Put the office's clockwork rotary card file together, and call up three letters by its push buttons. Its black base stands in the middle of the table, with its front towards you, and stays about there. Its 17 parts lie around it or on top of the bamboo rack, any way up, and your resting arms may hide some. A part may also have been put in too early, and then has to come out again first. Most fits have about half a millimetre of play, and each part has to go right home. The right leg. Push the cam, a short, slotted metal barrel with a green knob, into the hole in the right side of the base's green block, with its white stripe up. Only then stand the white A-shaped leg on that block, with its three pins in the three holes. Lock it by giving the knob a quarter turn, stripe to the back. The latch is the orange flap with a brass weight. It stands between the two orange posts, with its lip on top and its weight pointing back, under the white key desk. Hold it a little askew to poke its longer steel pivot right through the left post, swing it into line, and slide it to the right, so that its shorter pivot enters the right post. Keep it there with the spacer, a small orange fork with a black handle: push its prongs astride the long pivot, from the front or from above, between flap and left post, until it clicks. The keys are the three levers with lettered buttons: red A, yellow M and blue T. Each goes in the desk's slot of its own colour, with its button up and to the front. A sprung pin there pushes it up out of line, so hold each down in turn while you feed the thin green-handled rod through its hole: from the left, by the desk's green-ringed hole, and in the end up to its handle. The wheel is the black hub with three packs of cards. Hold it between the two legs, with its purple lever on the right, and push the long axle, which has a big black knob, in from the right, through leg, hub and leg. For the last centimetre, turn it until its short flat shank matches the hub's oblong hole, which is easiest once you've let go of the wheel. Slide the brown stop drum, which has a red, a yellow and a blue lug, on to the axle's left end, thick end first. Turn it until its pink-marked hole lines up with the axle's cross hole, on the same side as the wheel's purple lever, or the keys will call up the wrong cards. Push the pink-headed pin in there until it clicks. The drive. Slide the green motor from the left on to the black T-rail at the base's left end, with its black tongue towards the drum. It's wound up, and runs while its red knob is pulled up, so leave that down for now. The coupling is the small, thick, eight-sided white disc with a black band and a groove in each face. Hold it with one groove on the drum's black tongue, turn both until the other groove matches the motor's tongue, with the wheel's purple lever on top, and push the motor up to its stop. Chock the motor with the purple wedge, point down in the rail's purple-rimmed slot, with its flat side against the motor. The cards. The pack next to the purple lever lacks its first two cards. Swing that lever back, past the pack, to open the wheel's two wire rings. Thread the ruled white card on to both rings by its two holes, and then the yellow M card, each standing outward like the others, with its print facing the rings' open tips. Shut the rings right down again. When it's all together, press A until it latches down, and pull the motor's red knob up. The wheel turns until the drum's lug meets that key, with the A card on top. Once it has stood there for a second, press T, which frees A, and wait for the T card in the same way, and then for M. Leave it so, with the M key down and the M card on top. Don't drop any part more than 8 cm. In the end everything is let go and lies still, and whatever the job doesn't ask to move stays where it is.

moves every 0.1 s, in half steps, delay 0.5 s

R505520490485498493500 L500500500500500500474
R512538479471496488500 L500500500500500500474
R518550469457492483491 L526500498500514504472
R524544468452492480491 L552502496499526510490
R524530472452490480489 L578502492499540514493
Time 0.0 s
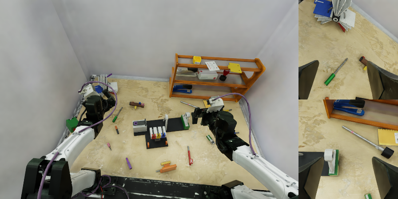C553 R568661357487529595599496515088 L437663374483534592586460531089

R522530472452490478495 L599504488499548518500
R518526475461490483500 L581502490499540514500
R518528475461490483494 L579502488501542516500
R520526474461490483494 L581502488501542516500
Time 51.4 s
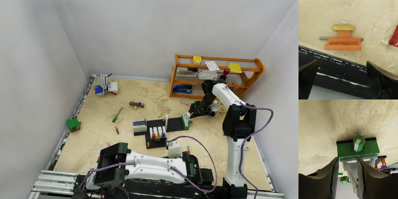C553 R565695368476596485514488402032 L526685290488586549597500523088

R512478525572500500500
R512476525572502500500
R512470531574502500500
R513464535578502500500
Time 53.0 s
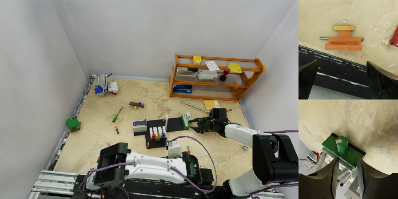C553 R565698357471579554511559420032 L526685290488587548597501523088

R513474515516504497500
R513476513514504497500
R511478511512504497500
R509486509510502495500
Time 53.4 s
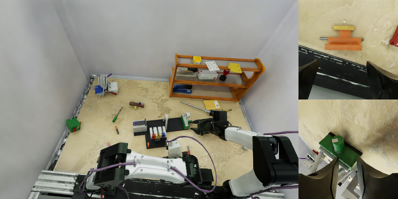C553 R565698356471577556511561422032 L526685290488587548597500523088

R506496506
R504504502
R504506500
R504506498
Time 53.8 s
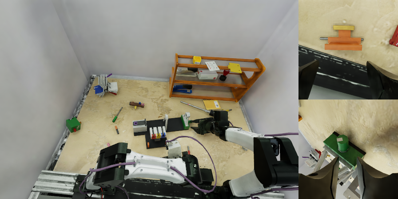C553 R566695357472574560510565425032 L526685290488587548597500523088

R502506498
R502506498
hold
hold
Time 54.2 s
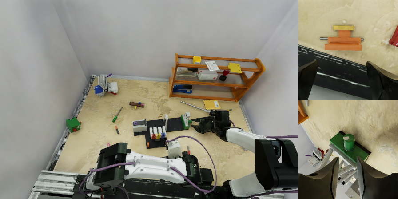C553 R566694358472573563510567426032 L526685290488587548597500523088

hold
hold
R496508506
R495514514
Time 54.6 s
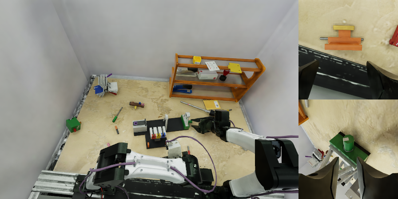C553 R567695358473573563510567426032 L526685290488587548597500523088

R492522521
R490524525
R488516529
R488506533
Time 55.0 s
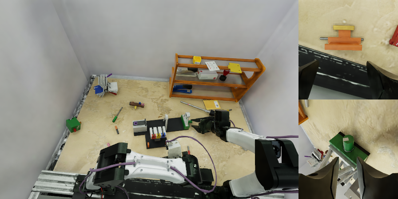C553 R567695358473573563511567427032 L526685290488587548597500523088

R486496531506500502500
R485494533508500501500
R483496535506500502500
R483498535506500502500
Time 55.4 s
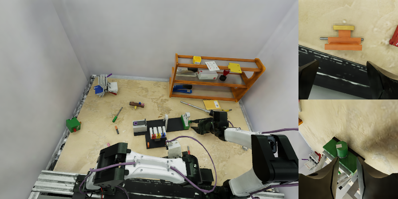C553 R567700358474576560511564424032 L526685290488587548597500523088

R483502535
R482508531
R482508527
R484508521
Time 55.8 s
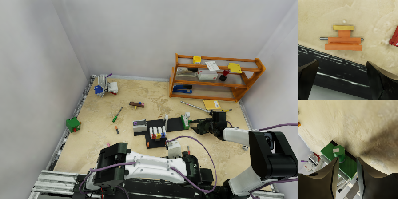C553 R567701359474575560511564424032 L526685290488587548597500523088

R483508515
R485508513
R485508513
R485508513
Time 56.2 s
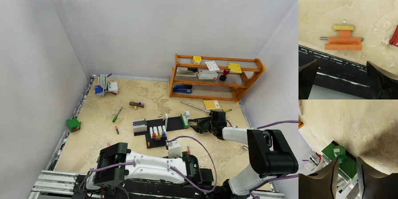C553 R567701362473574562511567426032 L526685290488587548597500523088

R485508513
R485508513
R485508513
R485508513
R485508513
R485508513
R485508513
R485508513
R485508513
R485508513
R485508513
R485508513
R485508513
R485508513
R485508513496502500475
R485508513496502500476
R485512509494500500483
R488524497490500501500
R488524497488500499500
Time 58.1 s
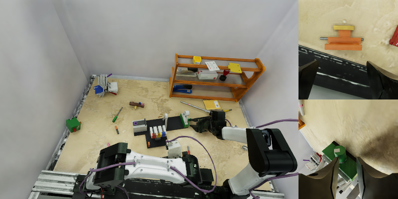C553 R566701362473573563511567427032 L526685290488587548597500523088

R488524495488500499500
R488524495488500499500
R488524495488500499500
R487532485474500498500
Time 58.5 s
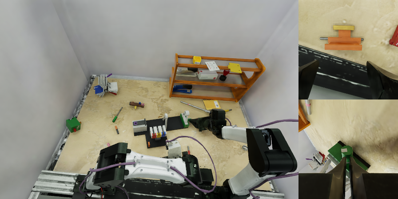C553 R566699365473571566511570429006 L526685290488587548597500523088

R488540475458500495500
R488540475458500495500
R488540471451500494500
R488540469447500492500
R488540469441500490500
R487538467439500491500
R487538467439500491500
R487536465441500488500
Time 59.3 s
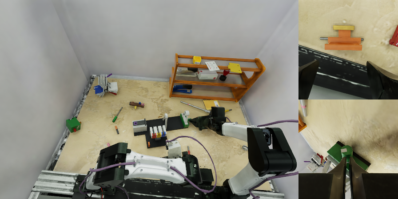C553 R566699365473576559511563423005 L526685290488587548597500523088

R487536465441500488500
R489534463441500488500
R489534463439500489500
R489532461439498491500
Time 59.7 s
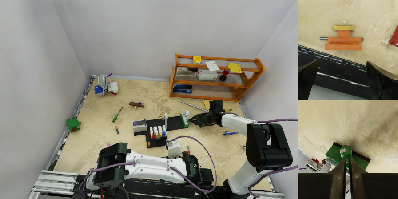C553 R566699364475586544512547413005 L526685290488587548597500523088

R489532461439498489500
R489530459441498488500
R487530465443498488500
R488530471445498488500
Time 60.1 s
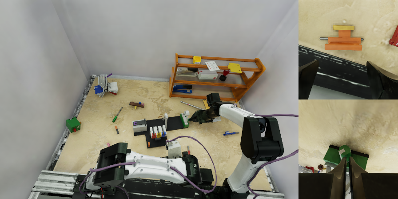C553 R566699364478595522513526404005 L526685290488587548597500523088

R486530477457500489500
R487532481471500492500
R487532483481500493500
R487532483485500493500
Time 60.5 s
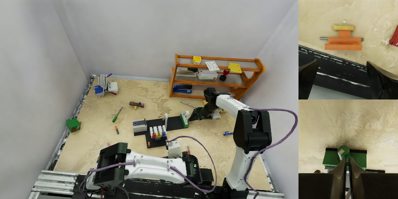C553 R566699364480598502514505401005 L526685290488587548597500523088

R487532485485500493500
R487532485485500493500
R487532485485500493500
R487532485487500493500
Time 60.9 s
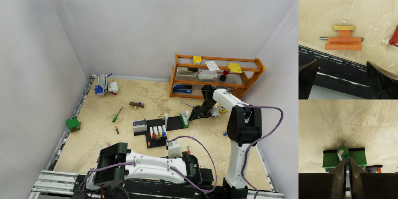C553 R566699364481598491514493401004 L526685290488587548597500523088

R487532485487500493500
R487534485487500493500
R487532485487500493500
R487532485487500493500
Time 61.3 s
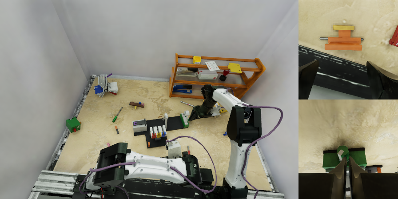C553 R566699364481598490515493401004 L526685290488587548597500523088

R487532485487500493500
R487534485487500493500
R487532485487500493500
R487532485487500493500
R487530493504500496500
R488526503520500498500
R490518501534500499507
R492512501544500503507
R494504500548500504509
R496494502553500506500
R498484500555500508507
R500476500555500508500
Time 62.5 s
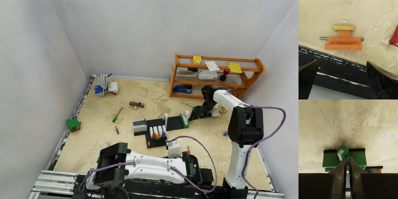C553 R566699364481598499514501401006 L526685290488587548597500523088

R500462506561500509507
R502446520567500511505
R500438522571498513507
R498438522571498513505
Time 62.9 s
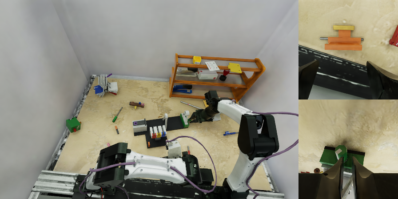C553 R566700361480596521514524404015 L526685290488587548597500523088

R495452518553496510505
R493462517537496509500
R491468517523496506500
R492478505515496507500
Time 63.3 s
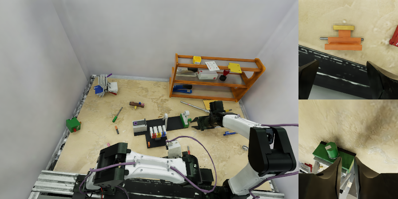C553 R568698357479587544513547413023 L526685290488587548597500523088

R494486494508498505500
R493488492506498506500
R492486497504498506500
R492482503504498506500
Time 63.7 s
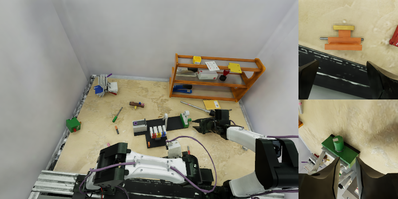C553 R569696358477577560511563423028 L526685290488587548597500523088

R492482505504498506500
R492482505504498506500
R492482505504496506500
R492484505504498504500
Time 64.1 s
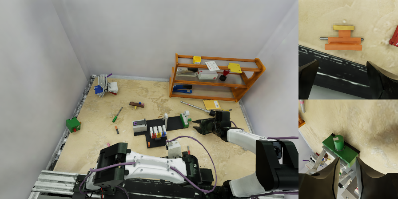C553 R569696356476576561511564424028 L526685290488587548597500523088

R494488504
R496492504
R496494502
R496496502
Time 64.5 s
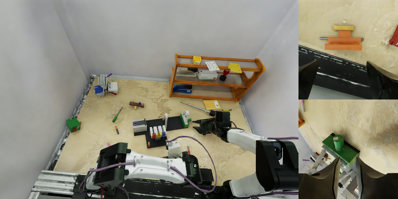C553 R569696356476575561511565424028 L526685290488587548597500523088

R498496502
R498498504
R500498504
hold
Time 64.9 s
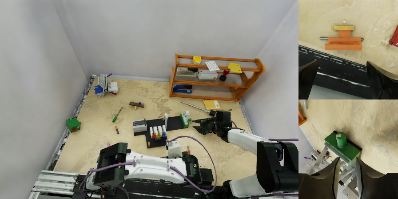C553 R568694356474574562510566425028 L526685290488587548597500523088

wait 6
R500500496484498497500
R499502488468498496500
R497498490453498494500
R495508482441496492500
R492526475429494489500
R494536468423494488500
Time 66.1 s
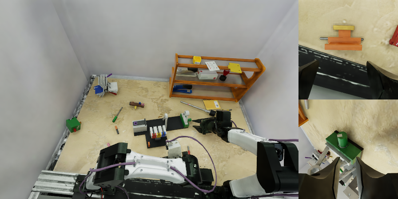C553 R568693357474574562510566425028 L526685290488587548597500523088

R495548466421494486500
R495556462423492486500
R498556454437494489500
R500550452451494492500
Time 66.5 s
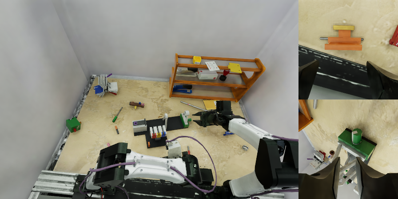C553 R567686363474580554511558419028 L526685290488587548597500523088

R502538454463494493500
R502528470473494494500
R501526484479494494500
R499530484481494493500
